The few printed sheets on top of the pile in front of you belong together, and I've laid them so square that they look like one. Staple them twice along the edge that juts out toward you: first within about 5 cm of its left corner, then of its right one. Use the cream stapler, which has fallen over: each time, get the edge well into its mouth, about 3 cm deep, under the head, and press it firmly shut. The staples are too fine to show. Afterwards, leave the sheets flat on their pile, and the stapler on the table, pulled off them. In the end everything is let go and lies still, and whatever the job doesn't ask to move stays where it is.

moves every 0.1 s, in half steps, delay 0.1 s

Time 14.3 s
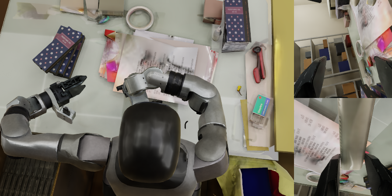C571 R490769351490595528406500467030e538724330 L455754354580523555476597495062e425712300

R459524472508558502490e445516485 L470494507498494506500
R465536476506554500490 L488496503
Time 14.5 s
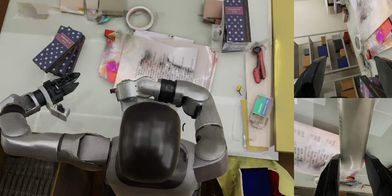C571 R486771348494595531401500483030e533727329 L451753355579525557474596494062e425712300

R467550476504548502490 L490496504
R490550496506532498490 L492496504
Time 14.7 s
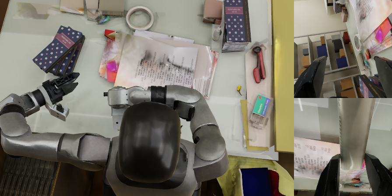C571 R482774345498595532400499499030e528728327 L451753355578525557474596493062e425712300

R496540502506514498490e482504491 L492496504
R500522506e492494500 L492498502
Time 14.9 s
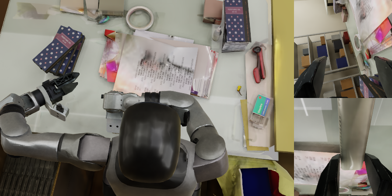C571 R481778345502594533400499508030e525730325 L450753355578526557473596493062e425712300

R498512496 L494498502
R498508492 L496498502
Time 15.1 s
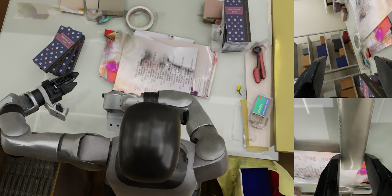C571 R482779346503594535400500510030e525729325 L450753355578526557473596493062e425712300

R496504492
R496504492
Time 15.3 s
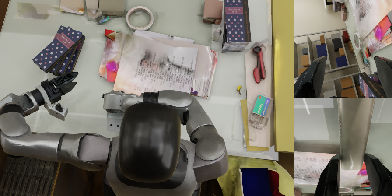C571 R482780346503594535400500510030e525729325 L450753355578526557473596493062e425711300

R496504492
R496502494
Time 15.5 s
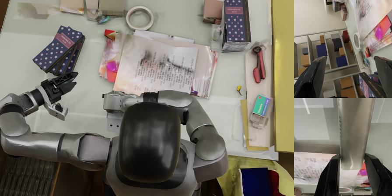C571 R482780346503594534400500509030e525729325 L450753355578526557473596493062e425711300

R496502496
hold
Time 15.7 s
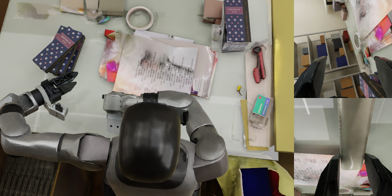C571 R481780346503594534400500509030e525729325 L450753355578526557473596493062e425711300

hold
hold
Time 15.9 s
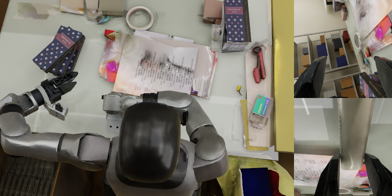C571 R481780345503594534400500509030e525729325 L450753355578526557473596493062e425711300

hold
R500502506498502500490
R500504510
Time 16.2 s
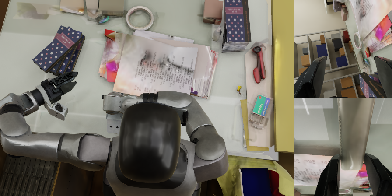C571 R481780345503594534400500509030e525729325 L450753355578526557473596493062e425711300

R501506516
R499506516
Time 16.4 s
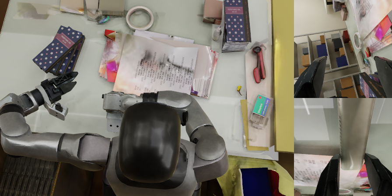C571 R481781346503594534400500509030e524729325 L450753355578526557473596493062e425711300

R501502524
R501500532e492476510
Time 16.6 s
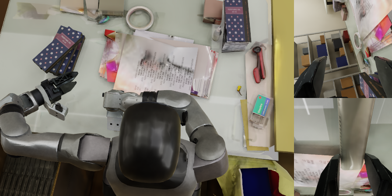C571 R481782348503594534400500509030e524729325 L450753355578526557473596493062e425711300

R504498538e493472512
R508498540
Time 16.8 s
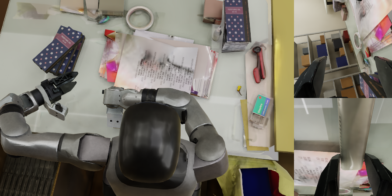C571 R481781351502594534400499509030e523727326 L450753355578526557473596493062e425711300

R508500534
R506498534
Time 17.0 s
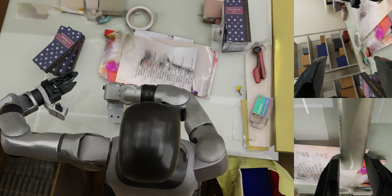C571 R482781354503594534400500509030e523725327 L450753355578526557473596493062e425711300

R503506522494502500490
R503514514486502501490
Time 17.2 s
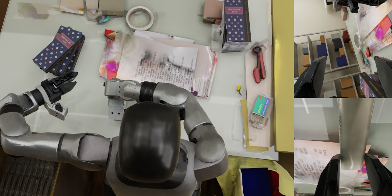C571 R482781356503594533400500509030e521724327 L450753355578526557473596493062e425711300

R506520502486502501490
R512522495488504501490
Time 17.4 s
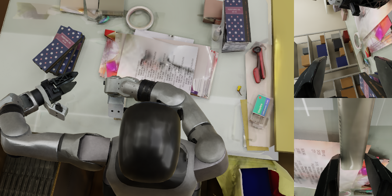C571 R481783357503595530400500509030e520724326 L450753355578526557473596493062e425711300

R514522489490504500490
R517526483490504498490
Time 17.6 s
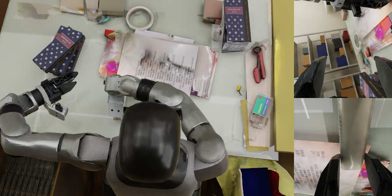C571 R481783357502596528400499509030e519724326 L450753355578526557473596493062e425711300

R517530481488504499490
R519534479488504497490
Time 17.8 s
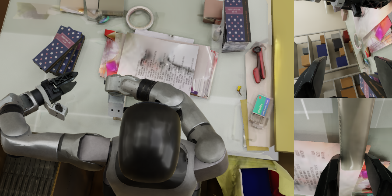C571 R481784357501596528400499510030e519724326 L450753355578526557473596493062e425711300

R519530481488504497490
R519528481490502496490
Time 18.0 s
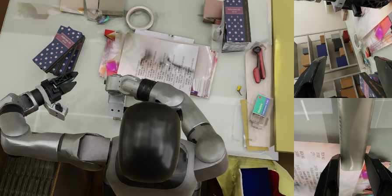C571 R481784357501596527401498510031e519724326 L450753355578526557473596493062e425711300

R512514489494500496490
R506502498498500498490
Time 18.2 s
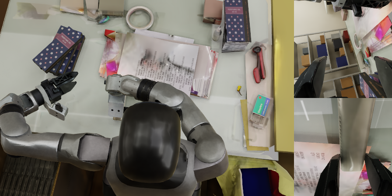C571 R481784357501596527401498510031e519724326 L450753355578526557473596493062e425711300

R510504498
R508506494
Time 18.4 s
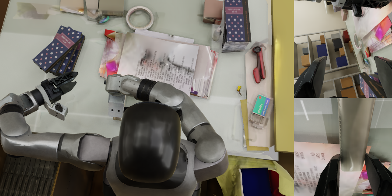C571 R481784357501596527401498510031e519724326 L450753355578526557473596493062e425711300

R510506496
R510506496
